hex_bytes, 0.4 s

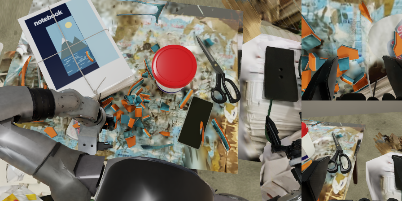R 334 530 92, -11 27 96, 99 5 10, 81. L -147 648 90, -3 100 -7, -99 -2 15, 57. Camera 704, 0 97 25, 100 0 0

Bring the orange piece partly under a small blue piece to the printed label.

8008008008008008000007B378980C8077EA8464CF
